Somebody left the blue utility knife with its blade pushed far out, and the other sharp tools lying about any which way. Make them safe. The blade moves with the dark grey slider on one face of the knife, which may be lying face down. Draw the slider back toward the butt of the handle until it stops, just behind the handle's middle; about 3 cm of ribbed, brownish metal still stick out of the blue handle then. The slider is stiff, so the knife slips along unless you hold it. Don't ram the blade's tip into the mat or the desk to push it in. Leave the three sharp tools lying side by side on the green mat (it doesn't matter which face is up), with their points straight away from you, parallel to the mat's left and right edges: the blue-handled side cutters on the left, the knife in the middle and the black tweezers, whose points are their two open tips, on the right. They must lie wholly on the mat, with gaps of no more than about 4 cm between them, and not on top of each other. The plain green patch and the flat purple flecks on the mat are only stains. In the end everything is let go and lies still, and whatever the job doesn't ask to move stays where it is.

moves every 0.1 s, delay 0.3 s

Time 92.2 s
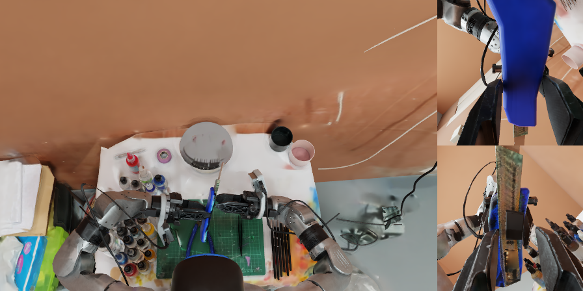C567 R499725307404472504481574564029e567724270 L498726302596529498479573565032e426710272

R500500500 L502501498
L502501497
L502501498
R501499500 L501500498
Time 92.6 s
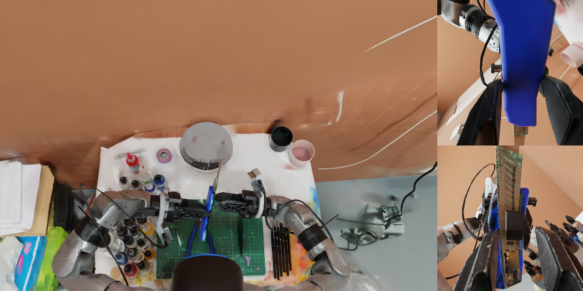C567 R499724307404472505481575564029e566725270 L498726303596530499478573565032e426710272

R502499500 L501500498
R502499500500500501477 L501500498
R501499500500500501477
R500500501500501500489
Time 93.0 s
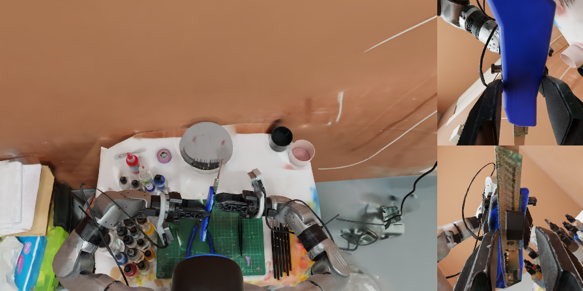C567 R499724307404472504480575563023e566725270 L498727303595530499478573565032e426710272

R500500501500501500493
R500500501500501500493
R500500501500501500493
R499504496
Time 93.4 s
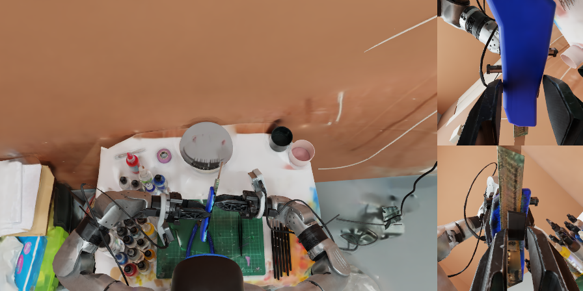C567 R499724307404471504480575563014e566725270 L498727303595530499478573565032e426710272

R497507492
R496508490
R495510488 L500498502
R494512485 L500497503
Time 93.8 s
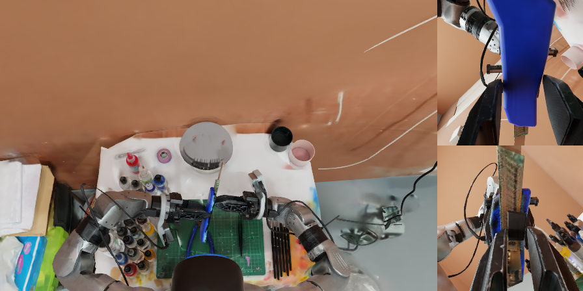C567 R499725306405470506480575563014e566726269 L498727302595531498478573565032e426710272

R493515483 L500496504
R492516481499497498490 L501495505502498498490
R493514483499496497490 L501494506503498498490
R492515481498495497490 L501493508504497498490
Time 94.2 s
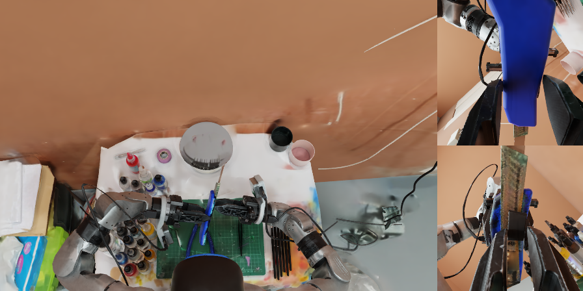C567 R499726305406468508481573566014e566727266 L498728300595531496478574563032e426710272

R491517480497494497490 L501492509504497497490
R491519478497494497490 L502492509504497497490
R491518480496495497490 L502492509504497497490
R493514483497496497490 L501493507503498498490
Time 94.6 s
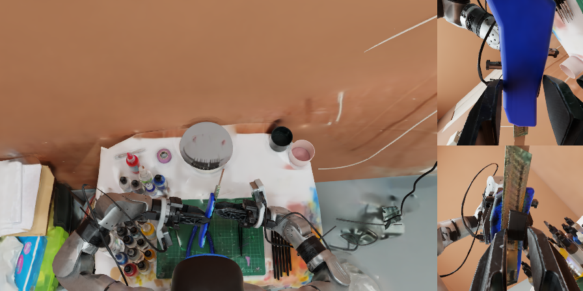C567 R498729302406468508482572567015e566729264 L498729300595532496478574563032e426710271

R494513485497497497490 L501494506502499498490
R495512486497497498490 L501496504
R495512487497497498490 L500498502
R495512487497496498490
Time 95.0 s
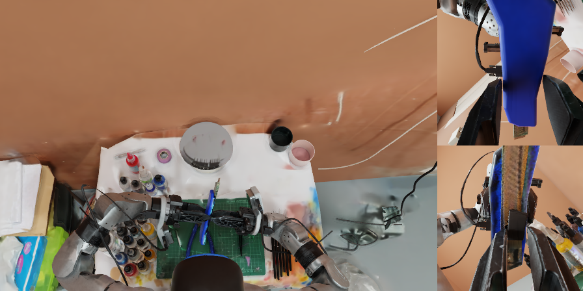C567 R497731299405469507481572567014e566730262 L498727301595530498478573565032e426710271

R495512487497497498490
R495513487497497498490
R495513486497496497490
R495514486497496497490
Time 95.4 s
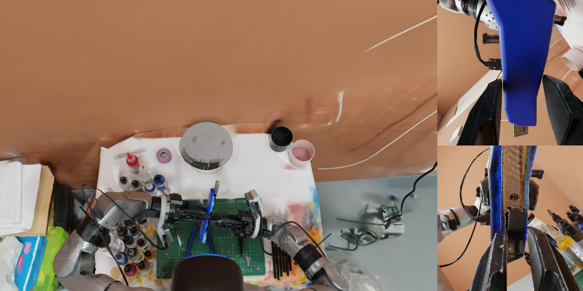C567 R497732297406468508481572567014e566731261 L498727302595530498479573565032e426710272

R495515484497495496490
R494516483497495496490
R494516483496495496490 L501498501
R494516483496495496490 L501497501
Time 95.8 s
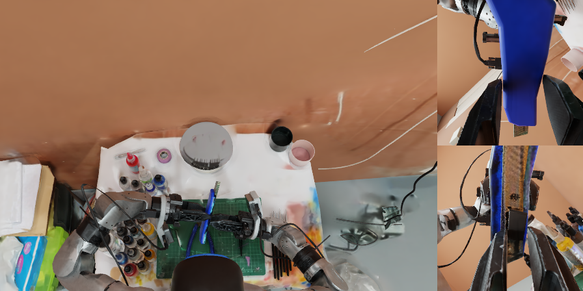C567 R497732297406467509481571568014e565731260 L498728301595530497479573565032e426710272

R494517482496494496490 L501497502
R494518481495494496490 L501497503
R494518481495494496490 L501496503
R494517482495494496490 L501496503
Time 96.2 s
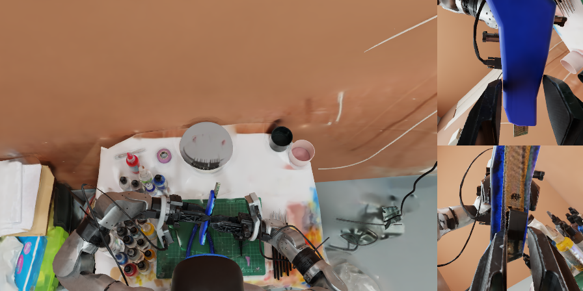C567 R496733296406467509482570569015e565732259 L498728301595531496478574564032e426710272

R494517482495494495490 L501495504502498498490
R494516483494493495490 L501495504502498498490
R494516483494493495490 L501494505502498498490
R494516483494493495490 L501494505502498498490
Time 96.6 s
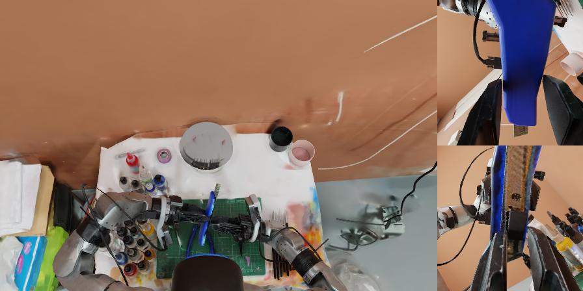C567 R496733296406466509482570569015e565732259 L498729300595532496478574564032e426710272

R494516484495494495490 L501494505502498498490
R494516484495494495490 L501494505502498498490
R494516484495493495490 L501494505502498498490
R496512488494493495490 L501494505502498498490
R497508493494494495490 L501494505502499498490
R498507494494494496490 L502494505502499498490
R499503497494495497490 L501495504502499498490
R501501501495495497490 L501496503
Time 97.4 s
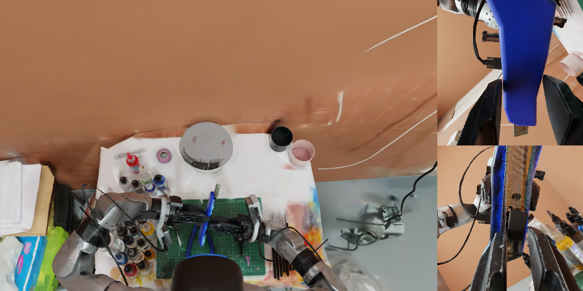C567 R496733296406468508482570569015e565731260 L498728301595532496478574564032e426710272

R501501501495496498490 L501497502
R501500502495497498490
R502498504496497498490
R502498505497498498490
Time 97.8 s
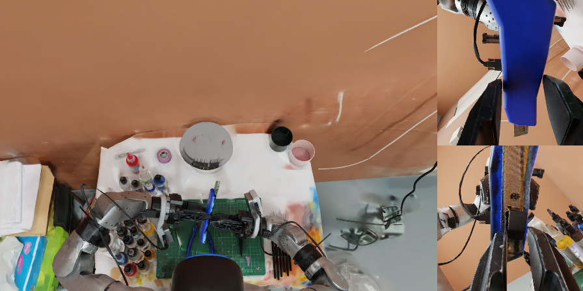C567 R497732298405470506481571568015e566730262 L498727302595530499478573565032e426710272

R502501503497499499514 L499503497
R501502501497499500512 L499504496
R501502500498500500509 L499504496
L499505497
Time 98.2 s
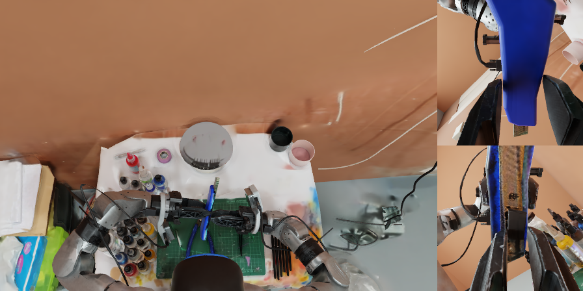C567 R497731299404471504481573565017e566729264 L499726303596528500479572566032e426710272

L499505498
L499504499
R506501499 L499503499
R511503498 L499502500
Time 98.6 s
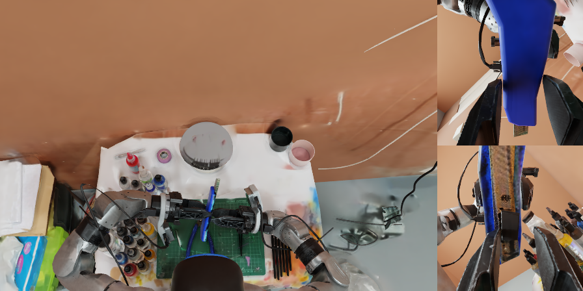C567 R497731300404472505481574565026e566729264 L499726303596528499479573566032e426710272

R515502500 L500502500499499502490
R517501503 L500502501499498503490
R517499505500499499500 L500502500499498504490
R517499505 L501500500499498504490
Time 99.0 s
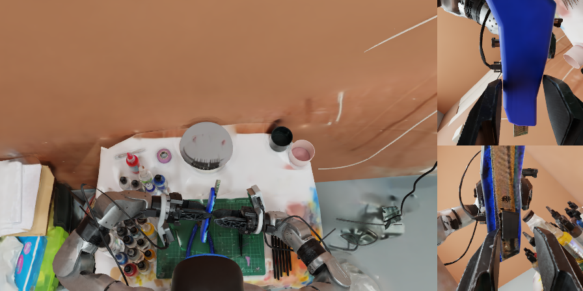C567 R500732299404472505481574564026e567728264 L499726302596529498479573565032e426710272

R514498505 L501500500499498504490
R512494506 L502500499499498504490
R511491508 L502501499499497505490
R511488509 L502500499498497505490
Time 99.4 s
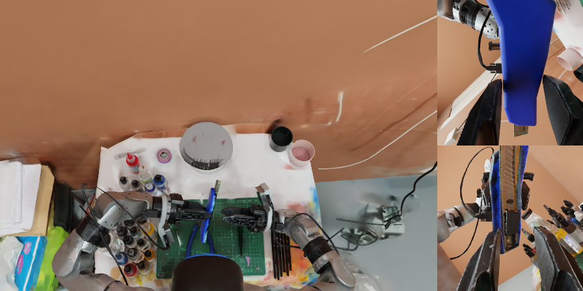C567 R506732301404473504481575564026e569726264 L499727302594535500473573563032e426709272

R511488510500500499500 L502500499498497505490
R511488510 L502501499498497505490
R511488510 L501501499498497506490
R510489509 L501501500499497506490
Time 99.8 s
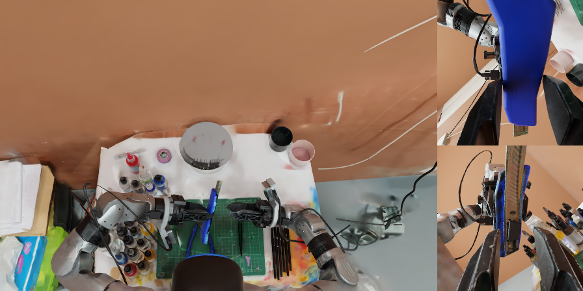C567 R509729304404473504482575564026e570724266 L500728302592540503467572561032e426708273

R510488509 L501501500498497505490
R511486508 L502502499498497505490
R511485508 L502501499498497505490
R511485508 L502501500498497505490
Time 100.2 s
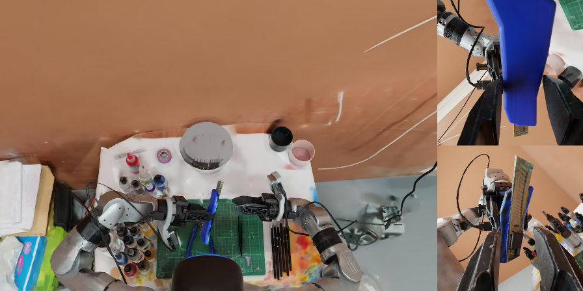C567 R512726307404474504482575564026e571721268 L500729301589546505460571558032e426707273

R510485508 L502501500498497506490
R511484508500501501500e501496503 L502502500498497506490
R510485507e500497503 L502502499498497505490
R510485507501501502500 L502504499497495507490
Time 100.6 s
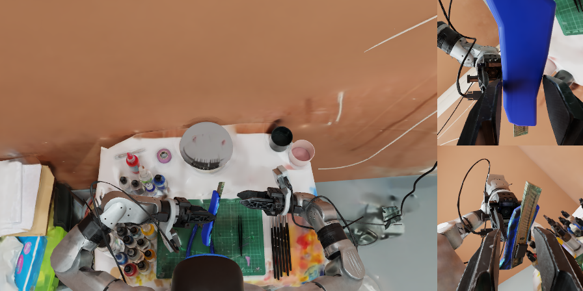C567 R515721309404474504482575563026e572718269 L501729301584553507452569554032e426705274

R509487506 L504505499497494510490
R510485506 L504506498496494512490
R507489504 L505510497494492514490
R505493503 L504513497493490517490
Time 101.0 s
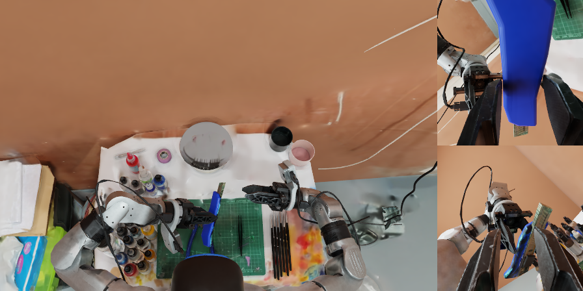C567 R518717311404472505481575563026e572717270 L501731301579560509444566550032e427704276

R503495502 L504515496493490517490
R502496502 L504517496493490517490
R502496502 L502514498495493513490
R502496502 L502513499496493512490
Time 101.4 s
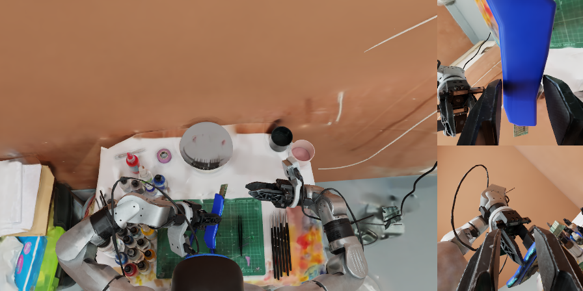C567 R519715312404472505481575563026e572716270 L503734300565575512428557540032e430702280

R502497501 L501515500496493513490
R501498501 L502515499496493513490
L501516499497493513490
L501516500497493512490
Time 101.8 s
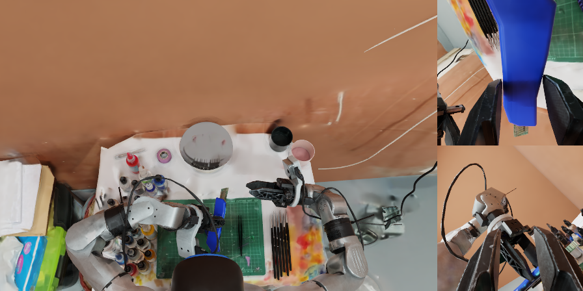C567 R519715312404472505481575564026e572716271 L504740299552585511417547530032e435702284

L502516500497493512490
L501511501498494509490
L500512502499494509490
L500513503499494510490
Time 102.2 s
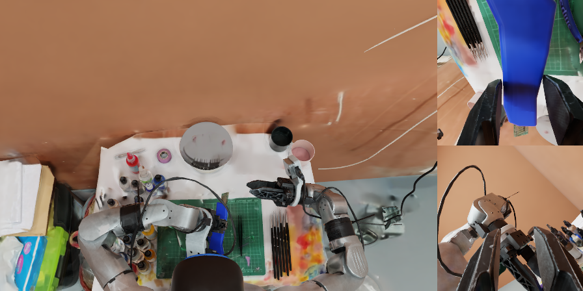C567 R519714313404472505481575564026e572716271 L505746297539592509409536521032e440704288

L502515502498494511490
L501514503499495510490
L500514503499494510490
L501514503499494510490
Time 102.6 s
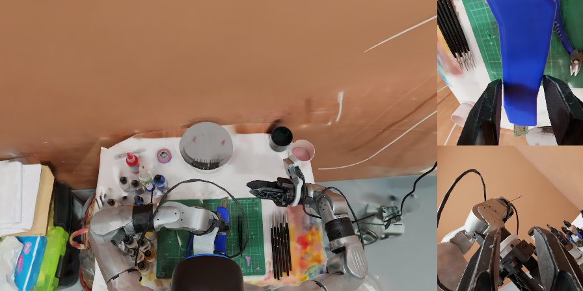C567 R519714313404472505481575564026e572716271 L506750296528596507405527515032e445705291

L501515504499495510490e519494507
L501514504500495510490e518491507
L500511503499496507490
L500510501499496505490
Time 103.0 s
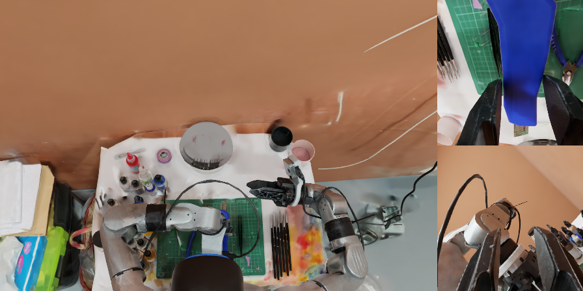C567 R519714313404472505481575564026e572716271 L507756296515599505401514507032e451706293

L500509503500497505490
L501509502500498505490e511495503
L501510502500498505490e511494503
L500509502500498504490
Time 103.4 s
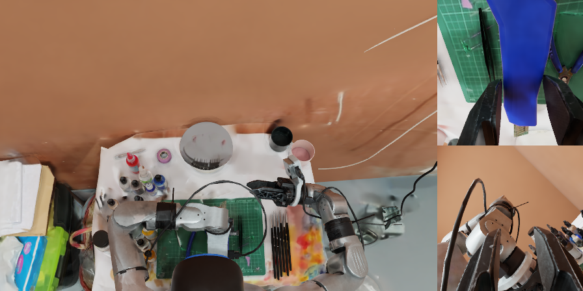C567 R519714313404472505481575564026e572716271 L507760296509600503400509503032e455705294

L501508502500498503490
L501506503501498503490
L501506502501498503490
L501506502500499503490
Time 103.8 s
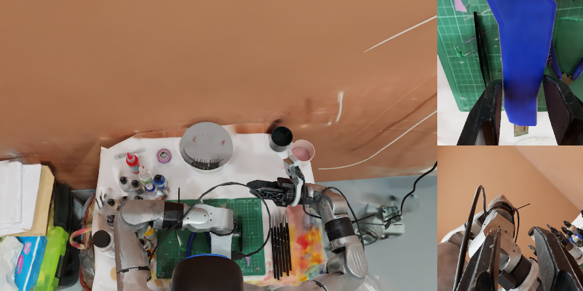C567 R519714313404472505481575564026e572716271 L507763296504600502400504501032e458705295

L500505502500499503490e508495501
L500503502e507492502
L500504502
L501505502
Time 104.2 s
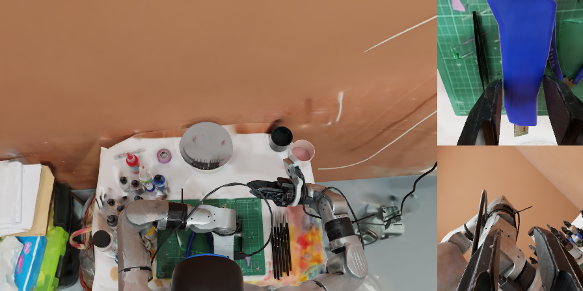C567 R519714313404472505481575564026e572716271 L507765296500600501400500499032e461705295

L501505503
L501505503
L501505503
L501505503
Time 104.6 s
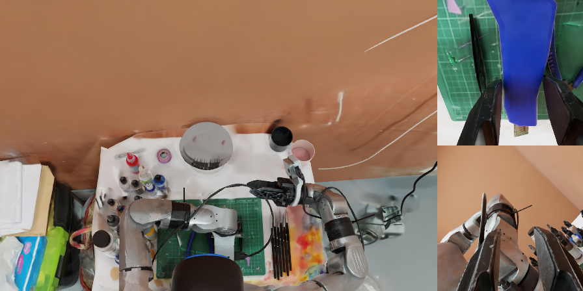C567 R519714313404472505481575564026e572716271 L507767295500600500400500498032e462704296

L501506503
L501504503
L501502503
L501500503
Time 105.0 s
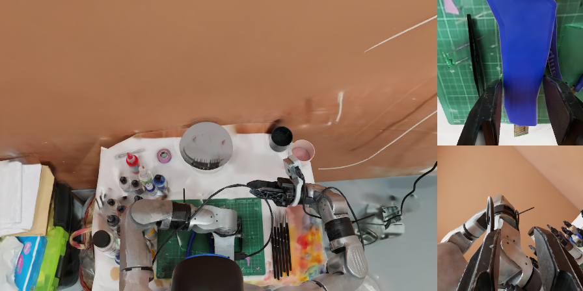C567 R519714313404472505481575564026e572716271 L507769295500600500400500498032e462705295

L501500503
L500500502
hold
hold
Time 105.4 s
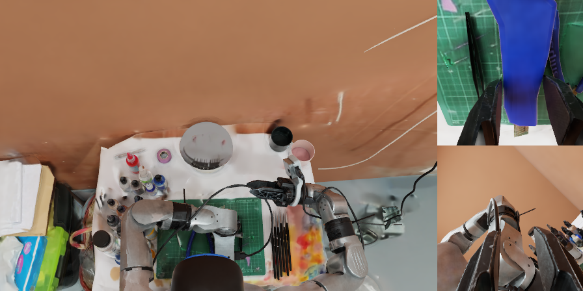C567 R519714313404472505481575564026e572716271 L507769296500600501400500498032e462706295

hold
hold
L501506500
L503510500
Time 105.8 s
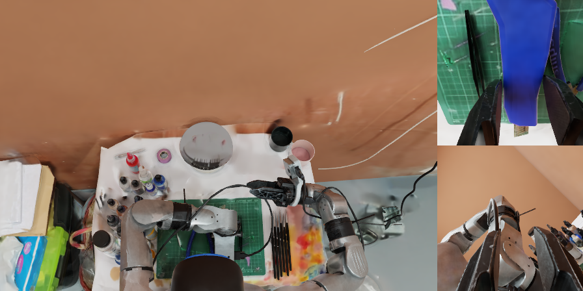C567 R519714313404472505481575564026e572716271 L507769296500600501400500499032e463706295

L503512499
L502510500500501500490
L502508500
L502506500
L501506499
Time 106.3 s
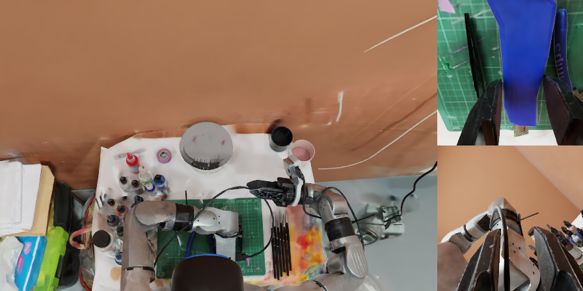C567 R519714313404472505481575564026e572716271 L508773296500600501400500499032e464708295

L500507500
L500508499
L500505500
L500502500
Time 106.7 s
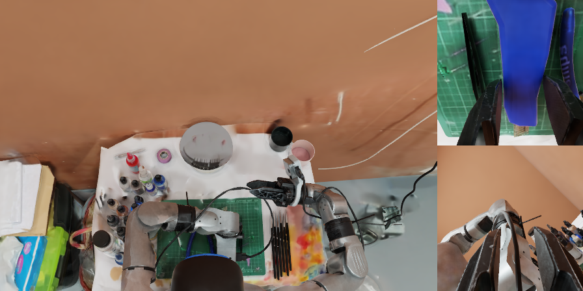C567 R519714313404472505481575564026e572716271 L509775296499600501400499499032e465709295

L500501499
L500501499500500500514
L500501499500500500509
L501500499500501500506
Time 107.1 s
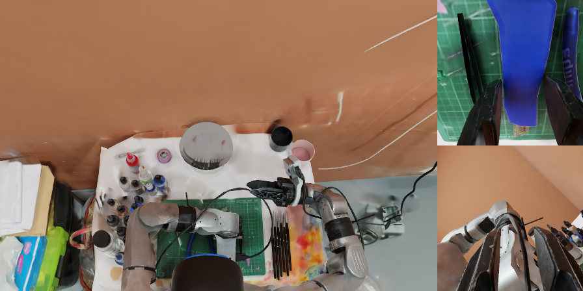C567 R519714313404472505481575564026e572716271 L508776296499600502400499499032e465710295

hold
hold
hold
hold
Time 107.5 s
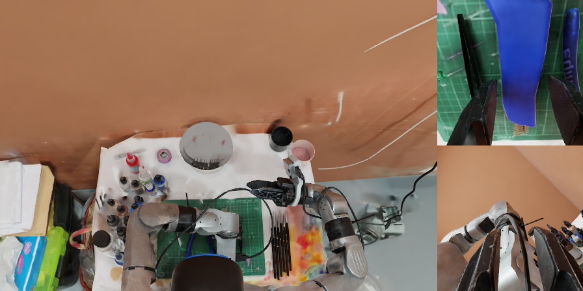C567 R519714313404472505481575564026e572716271 L509776296499600502400499500040e465710295

hold
hold
hold
L500496500
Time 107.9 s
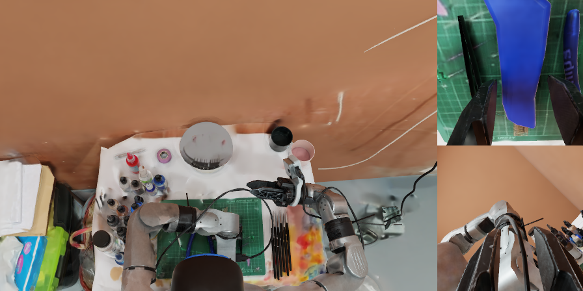C567 R519714313404472505481575564026e572716271 L509776296500600502400500501040e464708295

L500492500
L496481502
L493472504
L481465508
L473463511
L466462514
L467462513
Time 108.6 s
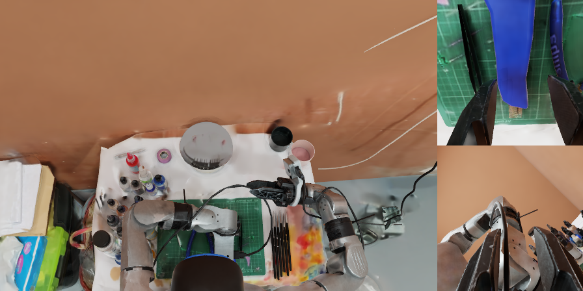C567 R519714313404472505481575564026e572716271 L505768298499600503400499500040e460704295

L467462513
L468462513
L475469511
L481477509
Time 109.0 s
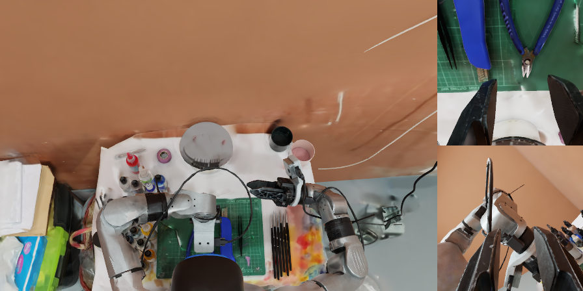C567 R519714313404472505481575564026e572716271 L490753305499600503400499500040e448694292

L491487504
L497493503e498492498
L500496501
L500498501
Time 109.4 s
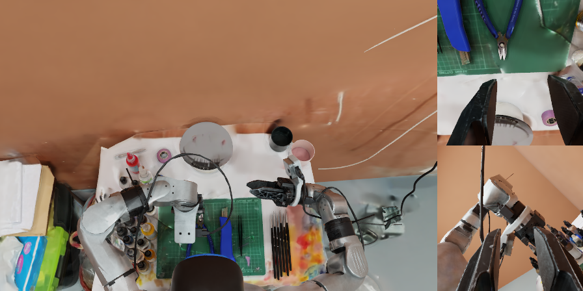C567 R519714313404472505481575564026e572716271 L484746307499600502400499501040e443690290

hold
hold
hold
hold
